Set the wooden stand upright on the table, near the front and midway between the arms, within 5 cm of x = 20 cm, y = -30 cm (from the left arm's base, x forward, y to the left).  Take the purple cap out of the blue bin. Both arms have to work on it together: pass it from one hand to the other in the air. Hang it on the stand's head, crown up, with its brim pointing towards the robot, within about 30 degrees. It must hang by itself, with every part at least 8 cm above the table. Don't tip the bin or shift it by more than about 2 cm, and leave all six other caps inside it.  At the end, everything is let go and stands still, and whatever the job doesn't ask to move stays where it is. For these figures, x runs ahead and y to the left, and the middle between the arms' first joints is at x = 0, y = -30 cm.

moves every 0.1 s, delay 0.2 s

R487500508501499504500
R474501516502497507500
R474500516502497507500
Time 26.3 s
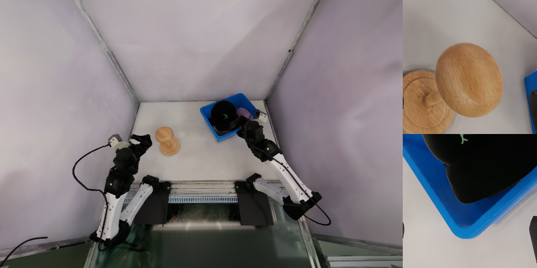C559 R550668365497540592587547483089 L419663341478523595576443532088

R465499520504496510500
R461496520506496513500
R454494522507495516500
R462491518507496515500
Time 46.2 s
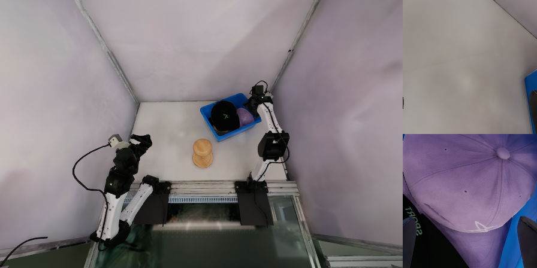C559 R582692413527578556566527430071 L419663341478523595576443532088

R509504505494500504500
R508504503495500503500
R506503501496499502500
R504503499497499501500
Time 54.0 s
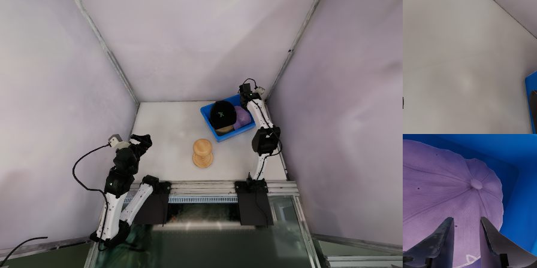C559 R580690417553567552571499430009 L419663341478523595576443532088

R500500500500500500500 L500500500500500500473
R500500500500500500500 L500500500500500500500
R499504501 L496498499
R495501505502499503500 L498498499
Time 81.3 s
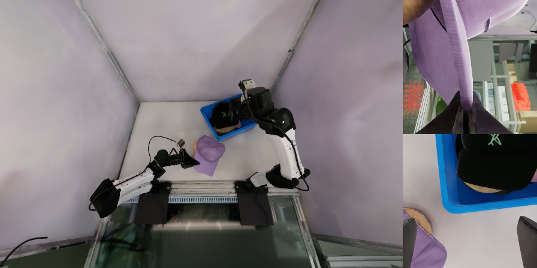C559 R539634364472552581595502532071 L494690320598502518502400497002

L500520509490495506499
L500520509490495506499
L500519508491496506499
L499518507491496506499
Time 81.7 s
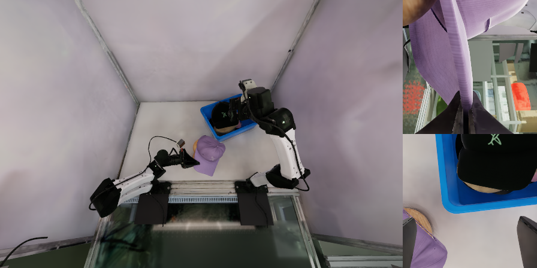C559 R539634364472552581595502532071 L494690320598502518502400497002

L499516507492496505499
L499515506492496505499
L499515505493497505499
L499515505493497505499
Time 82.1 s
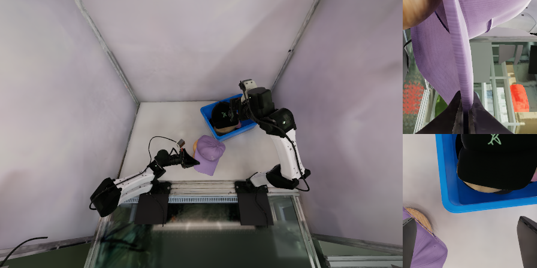C559 R540633364472552581595502532071 L494691320598502518502400499002

L499514504494498505499
L499513502494498504499
L499513501494499504499
L499511501495499504499
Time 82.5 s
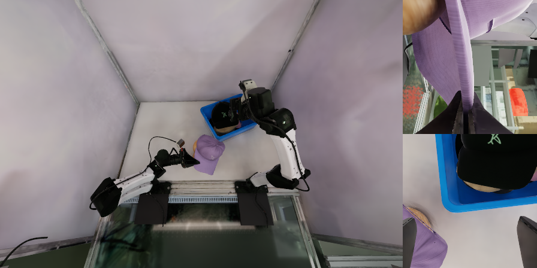C559 R540634364472552581595502532071 L494691321598503520503400500002

L499510501496499503499
L499510501496499503499
L499510501496499503499
L499510501496499503499
L499509501496499503499
L499509501497499503499
L500509501497499503499
R500500500500500500514 L500509501497499503499
L499508501497499503499
R500500500500500500496 L499508501497499503499
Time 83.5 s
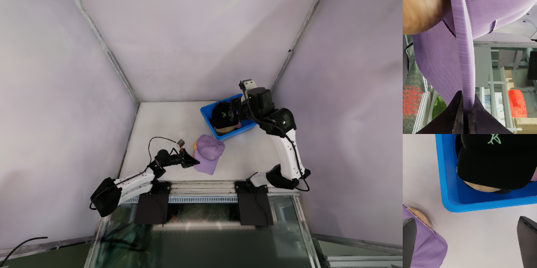C559 R540634364472552581595502532072 L494691321598503520503400501002

R500500500500500500487 L500508501497499503499
R500500500500500500490 L500508501497499503499
L499508501497499503499
L499508501497499503499
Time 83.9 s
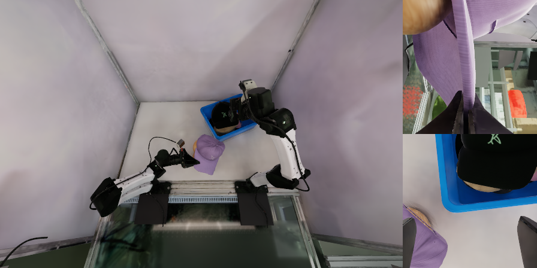C559 R540634364472552581595502532071 L494692321598503520503400501002

L500508501497499503499
L500508501497499503540
L499508501497499503540
L500503500500500501540
L503478496510504493511
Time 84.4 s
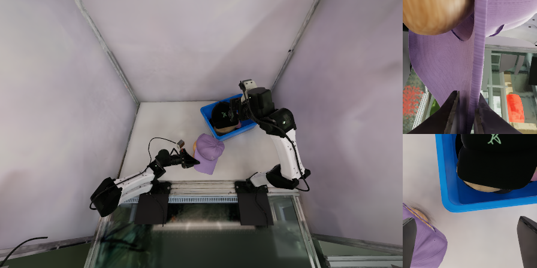C559 R540634364472552581595502532071 L493697322597511522509401509024

L504470496513505491507
L504469496514505490500
L504470497514504490500
L504470498513504490500
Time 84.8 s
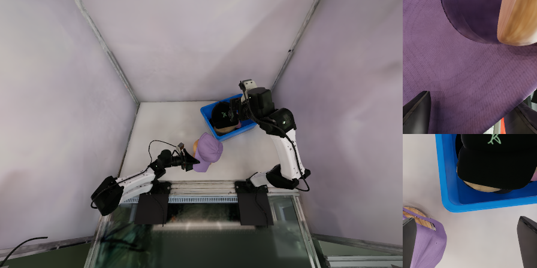C559 R540634364472552581595502532071 L493703322595519523515403518049

L503472498512503491500
L497476503509504492524
L490479507507505493524
L484484511504505494518
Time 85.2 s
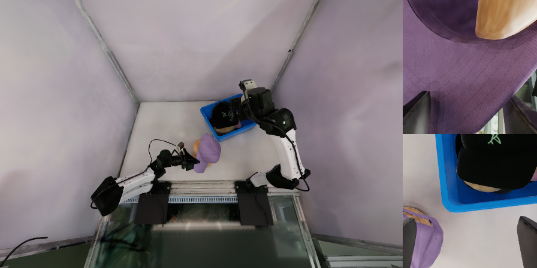C559 R540634364472552581595502532071 L493699322597513522511401511055

L481491510502507496500
L480494505500509497500
L478495503500510497500
L476494500500510497500
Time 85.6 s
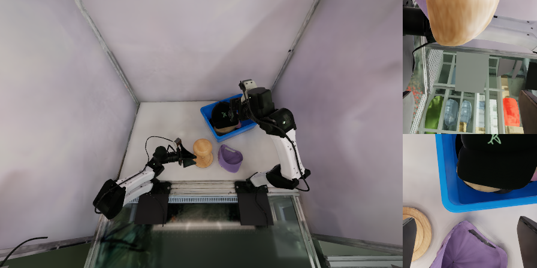C559 R540634364472552581595502532071 L488695327597508522506401508073

L475495499500510497500
L474495498500510497500
L473495499500509498500
L474490509500505498500
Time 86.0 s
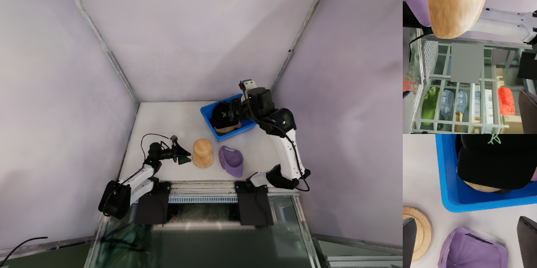C559 R540634364472552581595502532071 L480694330598505518504400508073

L476486519499500499500
L481488522497497499500
L482489524495495500500
L483491523494494500500
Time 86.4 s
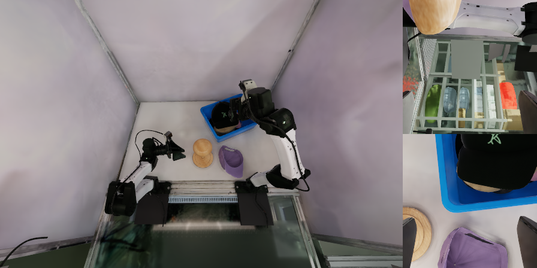C559 R540634364472552581595502532071 L471688336598502519501400503073

L484491524494493500500
L486494521494493500500
L490498515493495499500
L491499513493496499500
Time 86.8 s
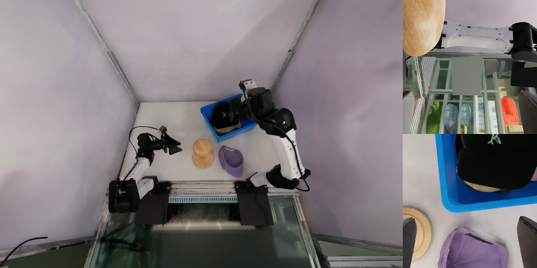C559 R540634364472552581595502532071 L466683344597502526501400502073

L492500511493496499500
L492498511494497499500
L493498510493497499500
L494499509493497499500
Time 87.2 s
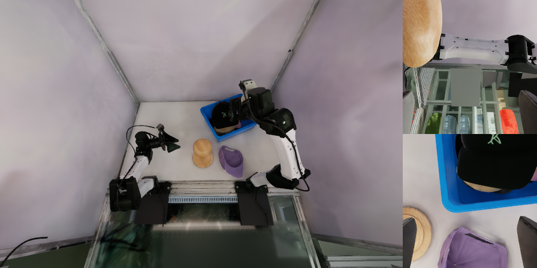C559 R540634364472552581595502532071 L464682346595502530501400502073

L494500509493497499500
L493501509493497499500
L494502508493497499500
L496503506493498499500
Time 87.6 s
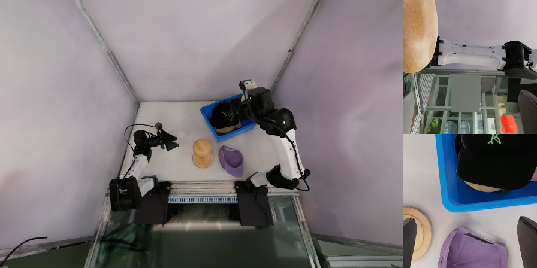C559 R540634364472552581595502532071 L462681349595502532501400502073

L498504503493499499500
L499504503493499499500
L499504503494499499500
L498504503494499499500
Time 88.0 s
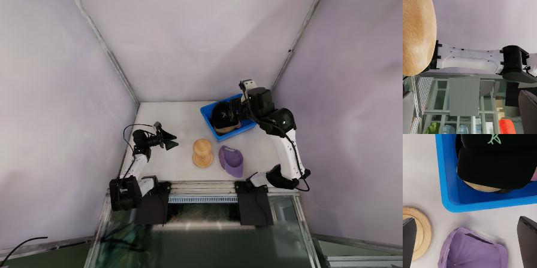C559 R540634364472552581595502532071 L461680350594502534501400503073

L499503502495499499500
L499502502496500499500
hold
hold
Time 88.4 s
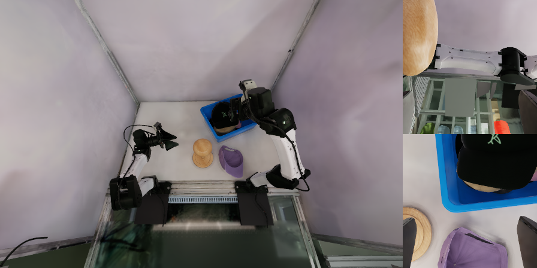C559 R540634364472552581595502532071 L461681350594502534500400506073

hold
hold
hold
L503498498506500502479
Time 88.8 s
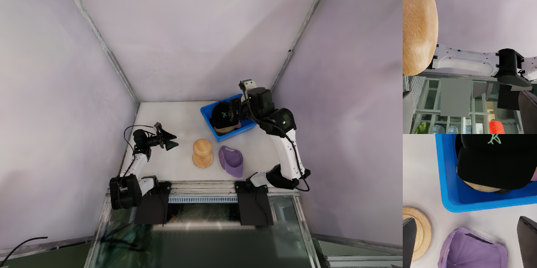C559 R540634364472552581595502532071 L461681350594503534500400509073

L507497496512501504479
L512496494519502506484
L515495493525502508500
L518495493529502509500
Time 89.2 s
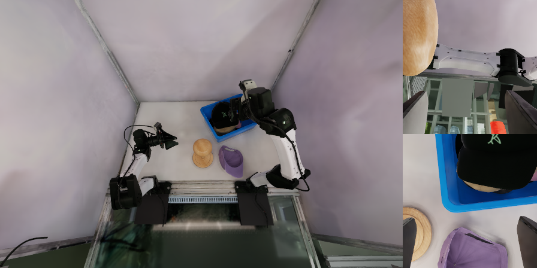C559 R540634364472552581595502532071 L462681350594502534501400504053

L517496494530501509500
L517496495531500509500
L516497495531500509500
L516497495531500509500
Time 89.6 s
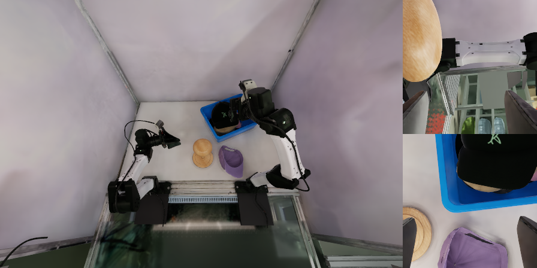C559 R540634364472552581595502532071 L466679347595502530507402483053

L516497495532500509500
L516497496531500508500
L516497496531500508500
L516497496531500508500
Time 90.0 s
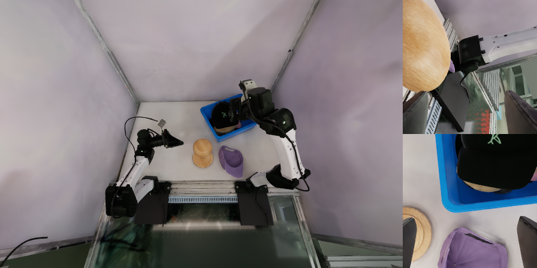C559 R540634364472552581595502532071 L471678345596502528514411457053

L516497496532500508500
L517496495532500507500
L517497495532500507500
L518497495532500507500
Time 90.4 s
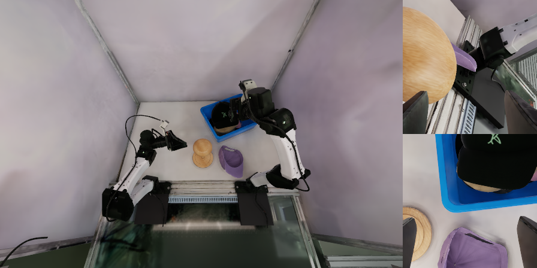C559 R540634364472552581595502532071 L477676342597501524518428432053

L518497495532500507500
L519497495532500507500
L520498494532500507500
L521499493532500508500
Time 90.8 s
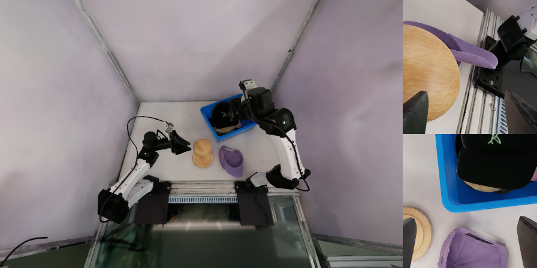C559 R540634364472552581595502532071 L482676338598501521518447417053

L521500492532500508500
L522502492532500509500
L523504492531500509500
L523506491531501511500
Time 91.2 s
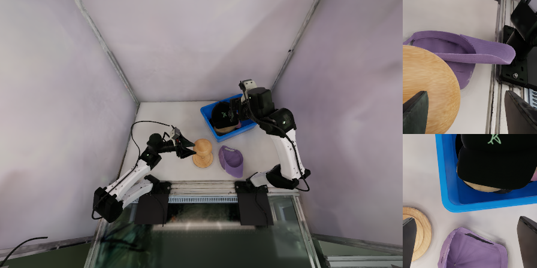C559 R540634364472552581595502532071 L490676334599503516516472405053

L524508492530501511500
L524512493530500513500
L524515493529500514500
L522517493529500515500
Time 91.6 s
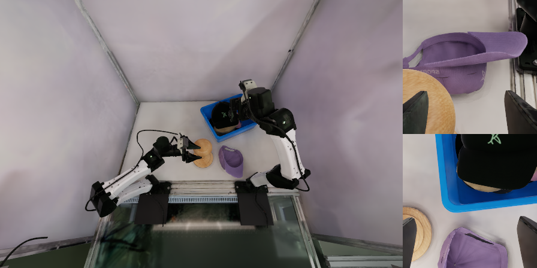C559 R540634364472552581595502532071 L498677328599509510511499401053

L521516493529500515500
L520517494528500516500
L520518493528501516500
L519519494527501517500
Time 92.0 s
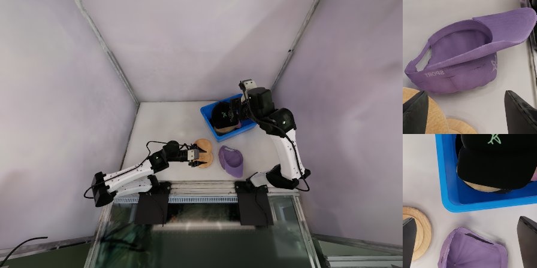C559 R540634364472552581595502532071 L506682322597521508504523403053

L518519493527501517500
L517519493527500518500
L516519492526500518500
L515519492526500518500
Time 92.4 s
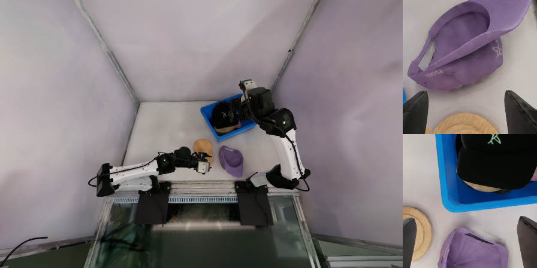C559 R540634364472552581595502532071 L513689317592537509491546411053

L514520493526499518500
L513519494526499517500
L513518494527499517500
L512516495527499516500
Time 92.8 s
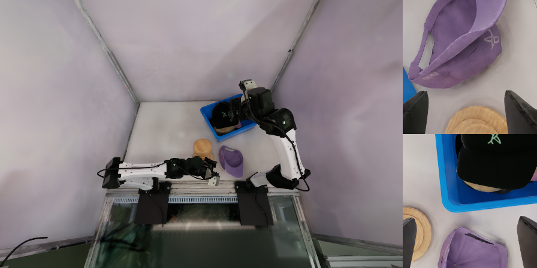C559 R540634364472552581595502532071 L518695312585550514479558422053

L510513496525499514500
L506508500521498510500
L504505502519498509500
L504502502518499507500
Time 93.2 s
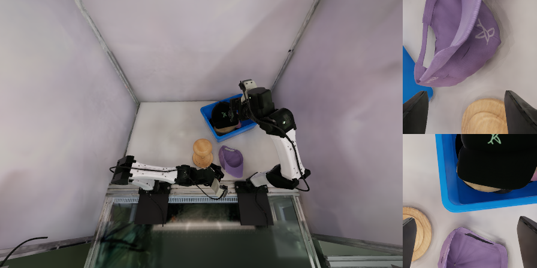C559 R540634364472552581595502532071 L523701308576560524466568436053

L506501500516500507500
L505503498515500506500
L503501500512500505500
L502501499512500505500
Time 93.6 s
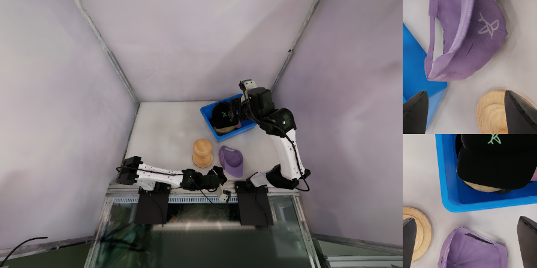C559 R540634364472552581595502532071 L525704308571562532460573445053

L503500499512501505500
L504501498513501505500
L503501498511501504500
L500499499508500503500
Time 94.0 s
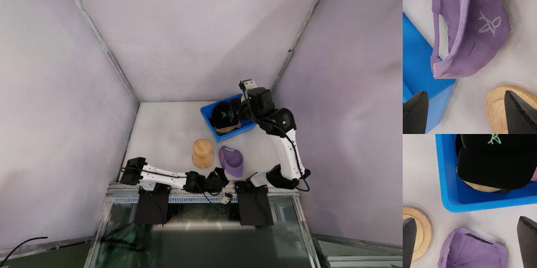C559 R540634364472552581595502532071 L526705307568563537455576452053

L499496501506500501500
L500495501505500500500
L500496500505500500500
L500496500504500500500
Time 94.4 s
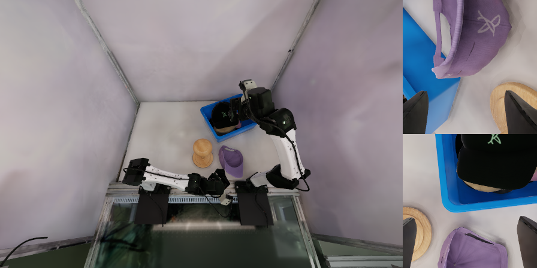C559 R540634364472552581595502532071 L527706307567564539453576455053

L500497499503500500500
L500498499
L500498500
hold
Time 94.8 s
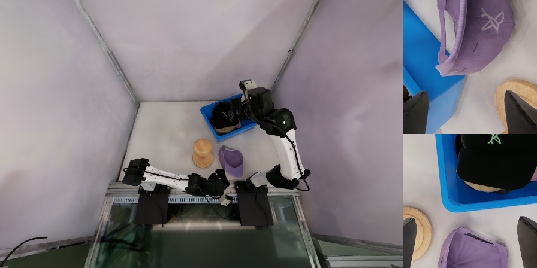C559 R540634364472552581595502532071 L526705307566563540453577457053

hold
hold
hold
hold
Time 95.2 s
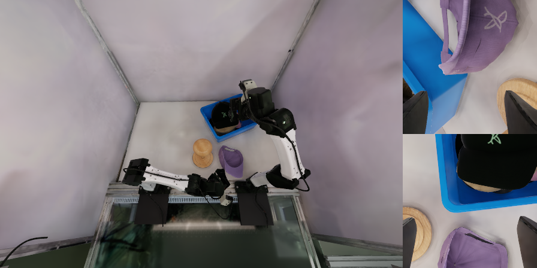C559 R540634364472552581595502532071 L527705307566562541453578458053

L509509504501501501500
L518518509501501502500
L527526513502501503500
L530527514
L526518513500502500500
L524510510499502497500
L519512510498502498500
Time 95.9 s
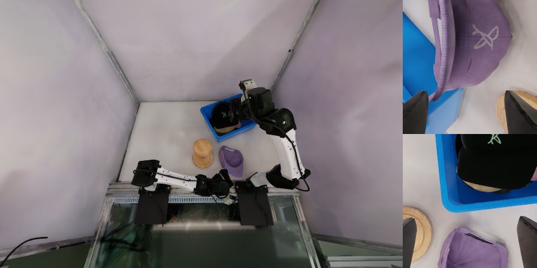C559 R540634364472552581595502532071 L532713309563565543448576461053

L518513509
L515508507498501498500
L514504506498501497500
L513502505498501496500
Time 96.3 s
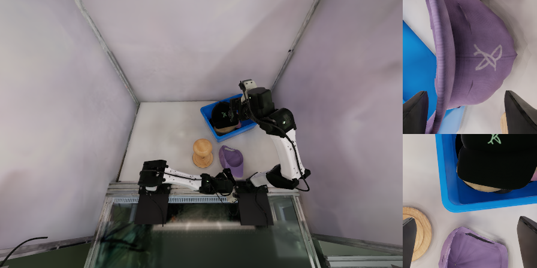C559 R540634364472552581595502532071 L537717312563565543447576462053

L512503506498501496500
L512505506498501497500
L512506507498501498500
L512505506498500497500
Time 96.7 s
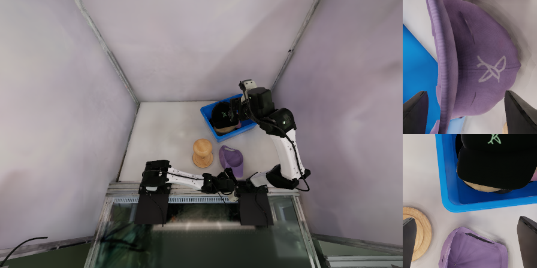C559 R540634364472552581595502532071 L539719313563565542447576462053

L510503505498500497500
L507501504498500497500
L506500503498501497500
L505499503498501497500
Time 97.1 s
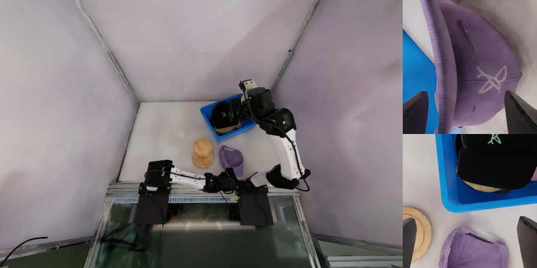C559 R540634364472552581595502532071 L541720314563565542447576462053

L505499503498501497500
L504500503
L503500503
L502501501
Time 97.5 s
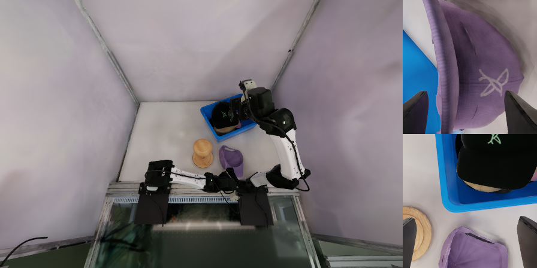C559 R540634364472552581595502532071 L542720314564565541448576461053

hold
L499502499
L498503500
L497503500
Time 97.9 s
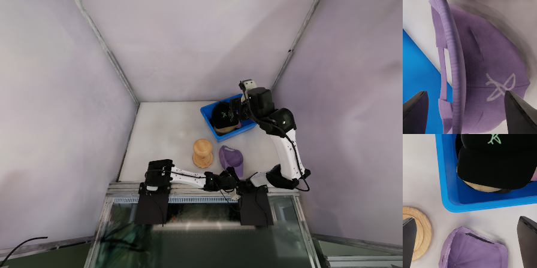C559 R540634364472552581595502532071 L543720315566564540450577461053

L497503500
L497503500
L497503500
L497503500
L497503500500499501460
L498502500500499501460
L498501500500499501460
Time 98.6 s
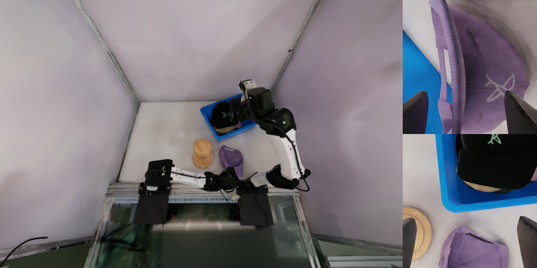C559 R540634364472552581595502532071 L543720315566564540450577461047

L499501500500500501485
L499501500500500501492
L499501500500500501495
L499501500500500501495
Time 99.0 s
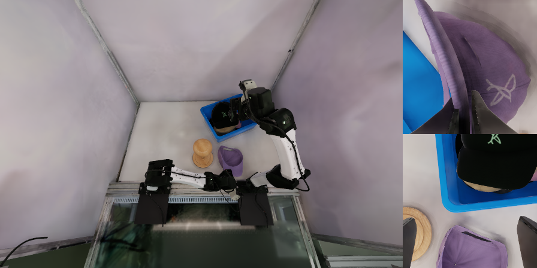C559 R540634364472552581595502532071 L543720315565564540449577461005

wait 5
L500487500
L500473500
L500459500
L502444500
L505431500500500495496
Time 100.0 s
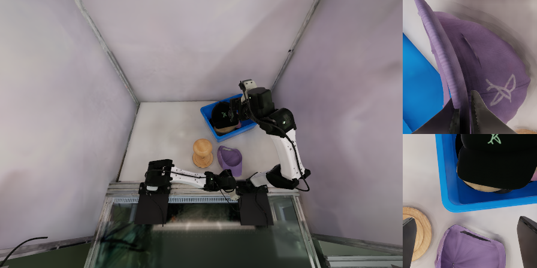C559 R540634364472552581595502532071 L541720315563567540446575461005

L505423500500500492496
L504421500500499491496
L502423501500498491496
R502501501498504505500 L501426505499494487496
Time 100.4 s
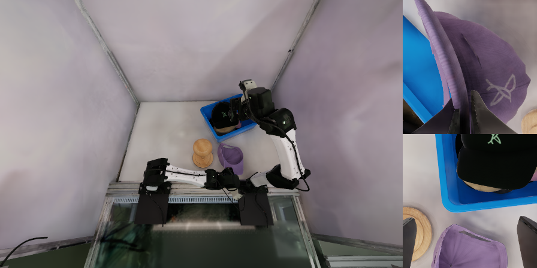C559 R540634364472552581595502532071 L542708315561568541444573461005

R504502501496507509500 L499427508498491482496
R503502501496507509500 L497440508499491483496
R504504500494509513500 L497441512498488479496
R505505499493511516500 L498441515498485474496
